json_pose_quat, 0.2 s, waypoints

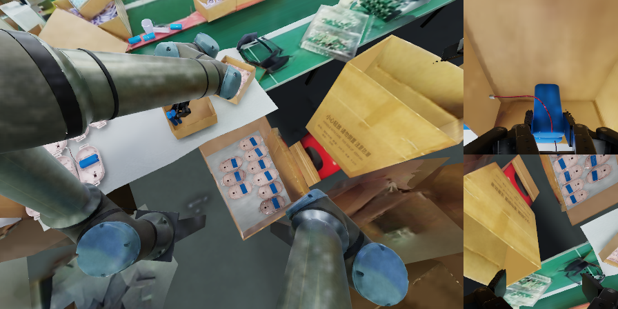R 374 -368 436, 49 0 -87, 2 100 1, 88. L 479 294 60, -29 55 -78, -88 -48 -2, 38. Camera 110 5 646, 32 5 -95, 7 -100 -3
{"right": {"position": [0.374, -0.368, 0.436], "rotation": [0.252, 0.012, 0.968, 0.001], "gripper": 0.088}, "left": {"position": [0.479, 0.294, 0.060], "rotation": [0.174, -0.814, 0.478, 0.280], "gripper": 0.038}}

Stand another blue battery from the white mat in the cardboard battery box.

{"left": {"position": [0.485, 0.285, 0.086], "rotation": [0.177, -0.816, 0.475, 0.278], "gripper": 0.051}}
